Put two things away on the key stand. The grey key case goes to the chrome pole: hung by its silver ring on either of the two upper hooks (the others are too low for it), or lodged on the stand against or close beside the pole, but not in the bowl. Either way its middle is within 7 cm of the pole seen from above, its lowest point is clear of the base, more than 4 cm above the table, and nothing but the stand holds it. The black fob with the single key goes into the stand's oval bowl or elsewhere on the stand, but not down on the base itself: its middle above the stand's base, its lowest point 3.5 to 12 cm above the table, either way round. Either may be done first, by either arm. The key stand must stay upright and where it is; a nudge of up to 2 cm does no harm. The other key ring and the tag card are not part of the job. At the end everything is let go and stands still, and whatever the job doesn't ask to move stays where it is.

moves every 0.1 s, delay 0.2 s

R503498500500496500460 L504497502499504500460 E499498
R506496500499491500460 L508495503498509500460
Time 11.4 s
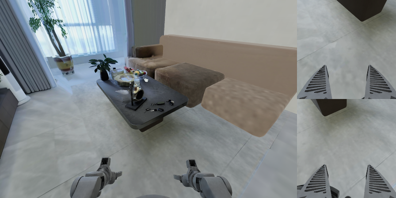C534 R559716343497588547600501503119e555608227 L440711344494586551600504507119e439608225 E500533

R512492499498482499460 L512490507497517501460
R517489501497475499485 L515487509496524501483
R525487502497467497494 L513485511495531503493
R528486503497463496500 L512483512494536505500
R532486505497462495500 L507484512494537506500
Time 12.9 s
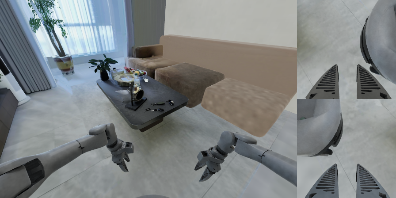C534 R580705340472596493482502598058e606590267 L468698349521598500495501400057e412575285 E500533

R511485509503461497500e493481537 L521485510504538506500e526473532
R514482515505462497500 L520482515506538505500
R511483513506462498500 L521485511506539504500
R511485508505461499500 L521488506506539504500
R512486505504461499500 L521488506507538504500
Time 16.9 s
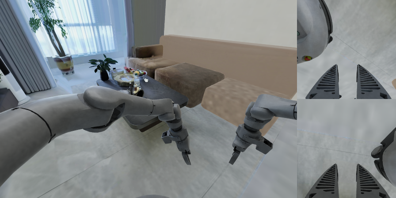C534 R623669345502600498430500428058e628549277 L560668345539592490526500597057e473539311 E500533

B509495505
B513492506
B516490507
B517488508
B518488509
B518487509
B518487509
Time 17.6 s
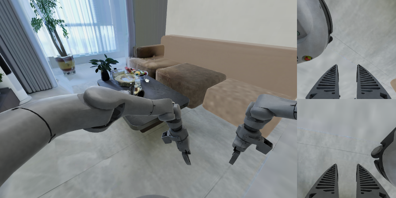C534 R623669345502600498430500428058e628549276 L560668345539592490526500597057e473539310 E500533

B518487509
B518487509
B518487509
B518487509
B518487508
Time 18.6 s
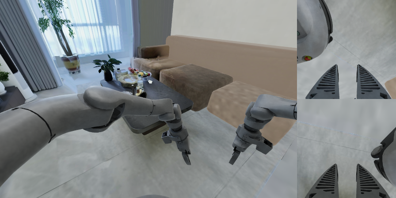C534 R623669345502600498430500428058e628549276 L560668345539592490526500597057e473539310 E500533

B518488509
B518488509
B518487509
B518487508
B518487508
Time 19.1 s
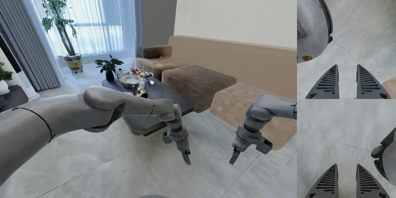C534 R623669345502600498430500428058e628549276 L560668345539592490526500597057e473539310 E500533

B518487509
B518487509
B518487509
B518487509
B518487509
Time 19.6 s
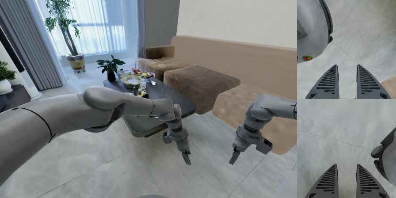C534 R623669345502600498430500428058e628549276 L560668345539592490526500597057e473539310 E500533

B518487509
B518487508
B518487508
B518487509
B518487509
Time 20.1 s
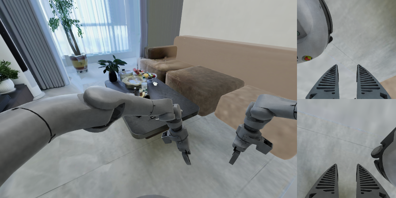C534 R623669345502600498430500428058e628549276 L560668345539592490526500597057e473539310 E500533

B518487509
B518488509
B518488509
B518488509
B518487509
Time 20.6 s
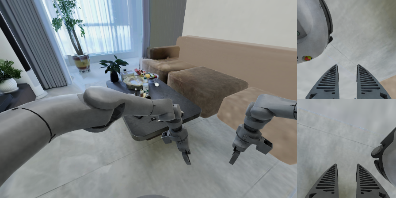C534 R623669345502600498430500428058e628549276 L560668345539592490526500597057e473539310 E500533

B518487508
B518487508
B518487509
B518487509
B518487509
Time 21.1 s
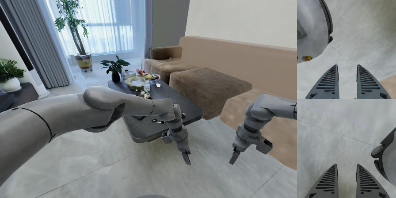C534 R623669345502600498430500428058e628549276 L560668345539592490526500597057e473539310 E500533

B518487509
B518487509
B518487509
B518487509
B518487508
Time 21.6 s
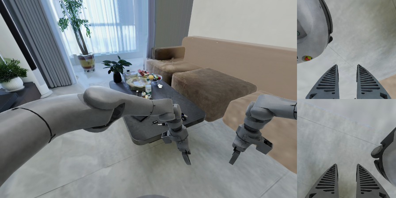C534 R623669345502600498430500428058e628549276 L560668345539592490526500597057e473539310 E500533

B517487508
B517487509
B517487509
B518487509
B518487509
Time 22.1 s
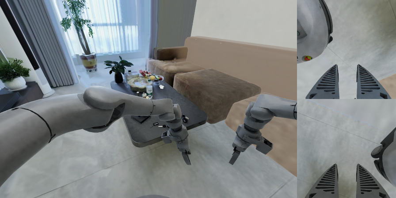C534 R623669345502600498430500428058e628549276 L560668345539592490526500597057e473539310 E500533

B518487509
B518487509
B518487509
B518487509
B518487508
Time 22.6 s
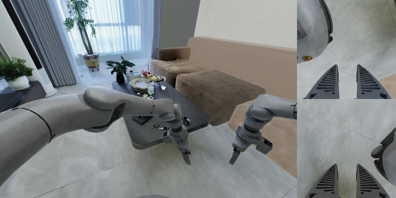C534 R623669345502600498430500428058e628549276 L560668345539592490526500597057e473539310 E500533

B518488508
B517488508
B517488509
B517487509
B517487509
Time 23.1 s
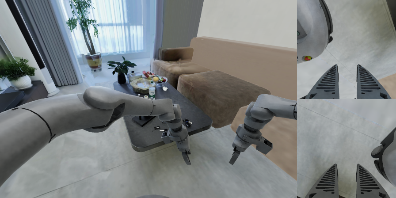C534 R623669345502600498430500428058e628549276 L560668345539592490526500597057e473539310 E500533

B518487509
B518487509
B518487509
B518487509
B518487508
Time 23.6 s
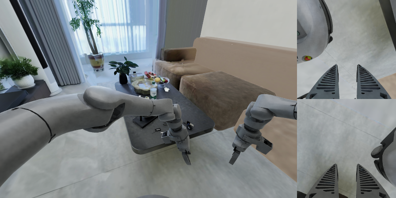C534 R623669345502600498430500428058e628549276 L560668345539592490526500597057e473539310 E500533

B518487508
B518487509
B517487509
B517487509
B517487509
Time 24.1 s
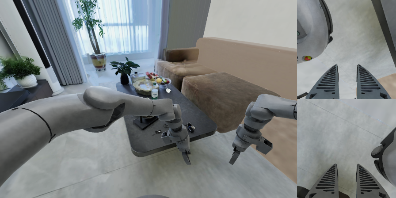C534 R623669345502600498430500428058e628549276 L560668345539592490526500597057e473539310 E500533

B517487509
B518487509
B518487509
B518487508
B518487508
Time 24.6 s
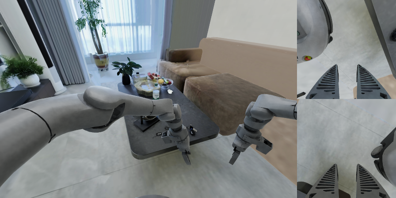C534 R623669345502600498430500428058e628549276 L560668345539592490526500597057e473539310 E500533

B517487509
B517487509
B517487509
B517487509
B517487509
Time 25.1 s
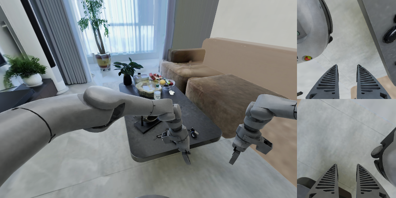C534 R623669345502600498430500428058e628549276 L560668345539592490526500597057e473539310 E500533

B518487509
B518487509
B518487508
B518487508
B517487509
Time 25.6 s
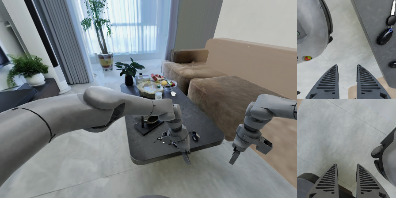C534 R623669345502600498430500428058e628549276 L560668345539592490526500597057e473539310 E500533

B517488509
B517488509
B517488509
B517487509
B517487509
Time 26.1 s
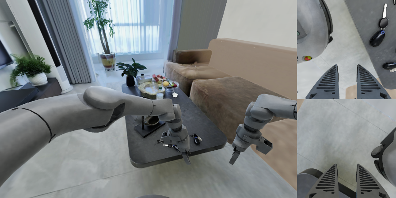C534 R623669345502600498430500428058e628549276 L560668345539592490526500597057e473539310 E500533

B517487509
B518487508
B518487508
B518487509
B518487509
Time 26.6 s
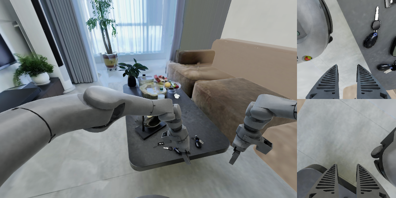C534 R623669345502600498430500428058e628549276 L560668345539592490526500597057e473539310 E500533

B517487509
B517487509
B517487509
B517487509
B517487509
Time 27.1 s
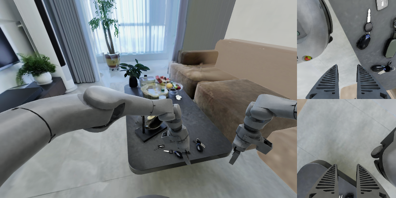C534 R623669345502600498430500428058e628549276 L560668345539592490526500597057e473539310 E500533

B517487508
B517487508
B517487509
B517487509
B517487509
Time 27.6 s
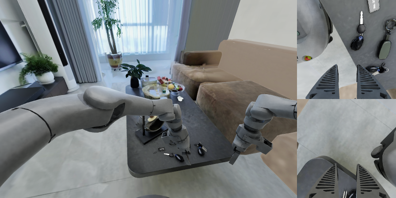C534 R623669345502600498430500428058e628549276 L560668345539592490526500597057e473539310 E500533

B517487509
B517487508
B517487509
B517487509
B518487509
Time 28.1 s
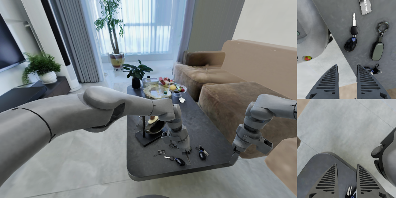C534 R623669345502600498430500428058e628549276 L560668345539592490526500597057e473539310 E500533

B518487509
B518487509
B517487508
B517488508
B517488509
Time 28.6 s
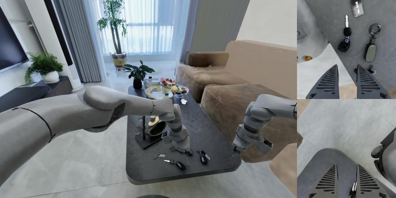C534 R623669345502600498430500428058e628549276 L560668345539592490526500597057e473539310 E500533

B517488509
B517487509
B517487509
B517487509
B517487509
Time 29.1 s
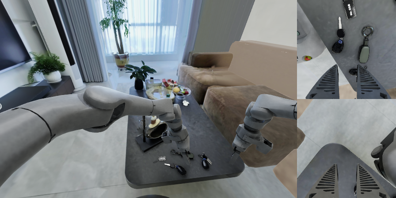C534 R623669345502600498430500428058e628549276 L560668345539592490526500597057e473539310 E500533

B517487509
B517487508
B517487508
B517487509
B513490506
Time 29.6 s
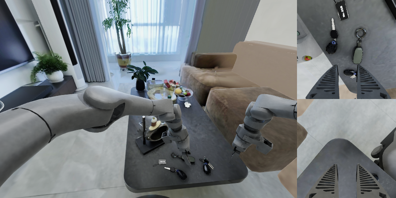C534 R623669345502600498430500428058e628549276 L560668345539592490526500597057e473539310 E500533

B509492504
B505495502
hold
hold
hold
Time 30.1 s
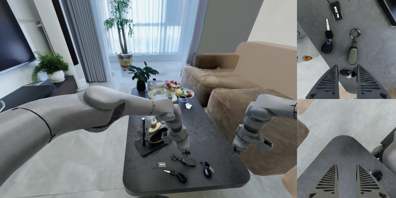C534 R623669345502600498430500428058e628549276 L560668345539592490526500597057e473539310 E500533

hold
L501504503
L502508505
L504515507
L506521509
L506524507
L507524503
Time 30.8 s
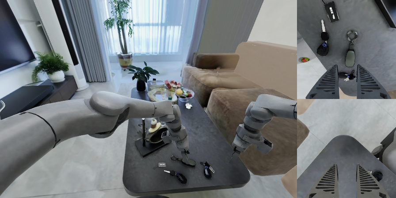C534 R623669345502600498430500428058e628549276 L560672348538592490525500597057e478543307 E500533

L506518498e524521476
L507513493e505511492
L502512495501500499500
L500508498
L499503500
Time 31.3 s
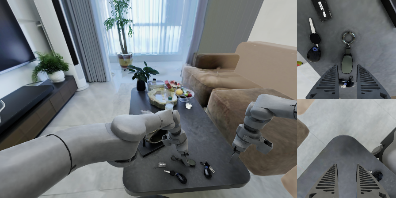C534 R623669345502600498430500428058e628549276 L562682350539592492525498597057e490553298 E500533

hold
hold
L498504502502503499500
L496508503503505498500
L496508502502504499500
L497507501e493504503
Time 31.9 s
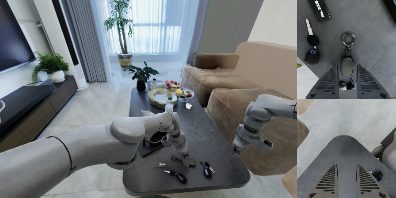C534 R623669345502600498430500428058e628549276 L561683351540591493527496596057e489555298 E500533

L499504501e495502503
L499502499
hold
hold
hold
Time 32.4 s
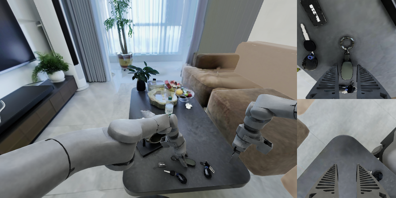C534 R623669345502600498430500428058e628549276 L560685351540591494529494596057e488556298 E500533

hold
L501500499500500500493
L501500499500500500493
L500500500500500500486
L500500500500500500486
L500500500500500500486
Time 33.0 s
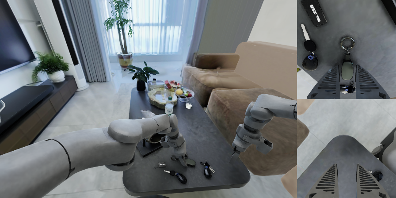C534 R623669345502600498430500428058e628549276 L560685351540591493529494595047e488556298 E500533

L500500500500500500486
L500500500500500500486
L500500500500500500486
L500499500500500500493
L500499500500500500493
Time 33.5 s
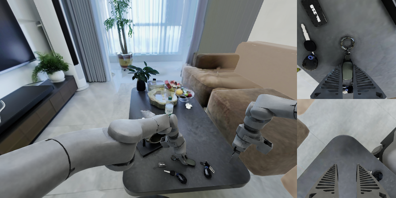C534 R623669345502600498430500428058e628549276 L560685351540591493529494595031e488556298 E500533

L500500500500500500493
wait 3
L500497501
L499494501
L497485500e461487529
L493479501e449481535
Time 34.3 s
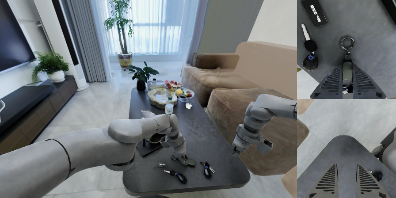C534 R623669345502600498430500428058e628549276 L560685351540591493529494595031e486555299 E500533

L483469503501493502490e441473537
L477465506502487504490
L474468505501479507490
L473472503501473508490
L472476500500471510490
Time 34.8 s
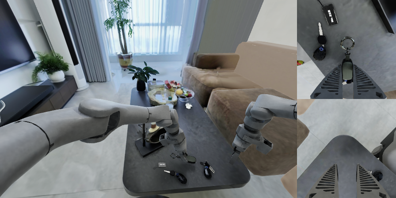C534 R623669345502600498430500428058e628549276 L557673349539592499517494598031e466547310 E500533

L471481496498470510490
L475487492497473509490
L477492488496476509490e509509496
L481494487495476508490e515495498
L482486499497473508490
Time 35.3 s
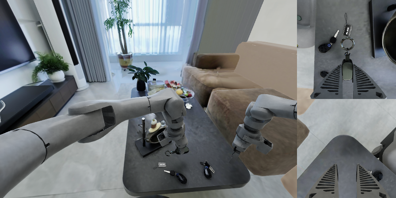C534 R623669345502600498430500428058e628549276 L545660350523596513467495594030e459548311 E500533

L479481502496469508490
L476481498494465509490
L471482493490459510490e509484501
L468479495489453510490e508462506
L462474502488447510490e504446508
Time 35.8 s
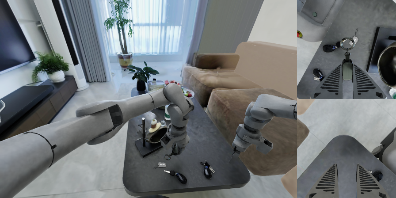C534 R623669345502600498430500428058e628549276 L540655347510599512435497576030e464547311 E500533

L457471507487443510490e500442508
L456470512487442509490e492447507
L460471513488444506490e484455506
L466474513490450503490e470468506
L471478514492458500490
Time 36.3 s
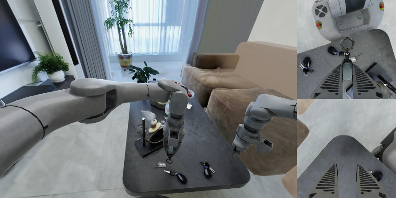C534 R623669345502600498430500428058e628549276 L528648342498600491401499513030e463532313 E500533

L473485506491460497490
L472487505491460496490
L472488505492460495490e445482495
L471489506493460493490e443480490
L469487511495461492490
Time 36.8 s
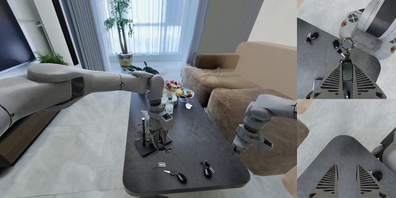C534 R623669345502600498430500428058e628549276 L515639343515596477420498441030e441524313 E500533

L468489510495461492490
L467492508496460491490
L465494508497460491490
L461497508498461491490
L460499509499461490490
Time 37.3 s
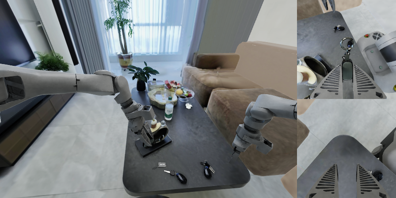C534 R623669345502600498430500428058e628549276 L503634346545589491477501403030e410520301 E500533

L456503511501461490490e448518441
L452506514502461491490e457517440
L453515513500472494490
L458516518500482496490
L479511520500491497490
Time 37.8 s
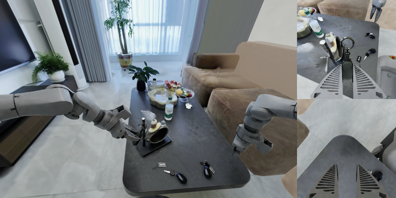C534 R623669345502600498430500428058e628549276 L483633354554579528543502410030e387526276 E500533

L493511515
L502506507
L502502502
hold
hold
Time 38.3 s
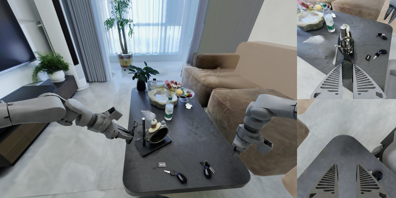C534 R623669345502600498430500428058e628549276 L475638361552578534554501416030e385528273 E500533

hold
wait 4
L505505500501500499490
L510510500501499498490
L513513505502499496490
L516513510502498494490
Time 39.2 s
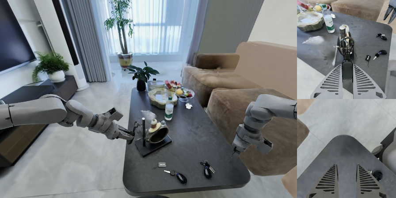C534 R623669345502600498430500428058e628549276 L477640361553577535554501416030e386530274 E500533

L515514512503498493490
L515514512504499491490
L511512509505500491490
L509510506506500491490
L508509505505500493490
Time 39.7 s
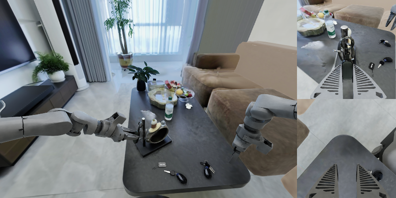C534 R623669345502600498430500428058e628549276 L483645367561568541556500417030e388537277 E500533

L508509504503500494490
L505505503502500496490
L502502500
hold
hold
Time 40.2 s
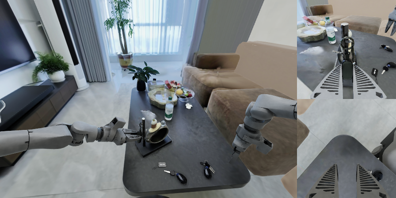C534 R623669345502600498430500428058e628549276 L486648369568558546556501417030e389543278 E500533

hold
L500500500500500500530
L500500500500500500530
L500500500500500500519
hold
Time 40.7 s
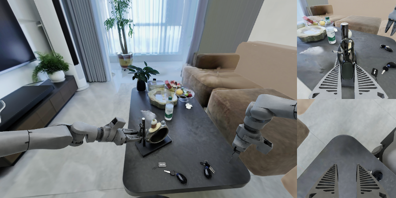C534 R623669345502600498430500428058e628549276 L486648369568558546556501417048e389543278 E500533

hold
hold
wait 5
R494499500 L496496497
R487498499 L492492494
R474496497 L481485490
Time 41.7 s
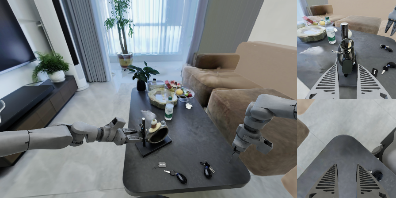C534 R623669345502600498430500428058e628549276 L486648369568558545556500417058e389543277 E500533

R463494496 L473479487
R452494492 L462473483
R445494489 L456470479
R441494487 L465478488
R465498490 L471480490
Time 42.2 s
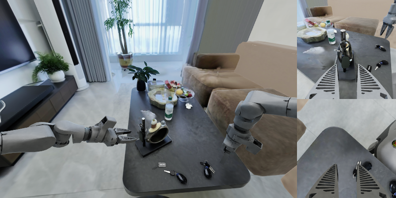C534 R606666343502600499430500429058e627549279 L476639361569558545555500416058e383536267 E500533

R465499489e491500516 L467474484e498454487
R451497490499501499500e487500522 L466458497504499500500e499452484
R441493495 L465452502505500500500e499457481
R465495499 L470457503505500500500e499465481
R490501498 L476462505505500500500e499473483
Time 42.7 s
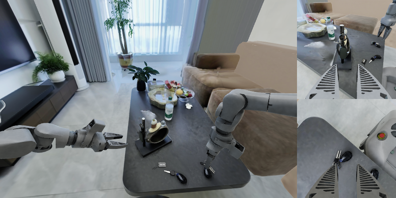C534 R581664337502600497429500430058e622550286 L467638352568560542555496417058e381527260 E500533

R500501498e500496502 L482466509506500500500e499480486
Re500496501 L489471514506500500500e499488490
R497498503 L496475520506499500500
R497499502 L500491508
L500498502
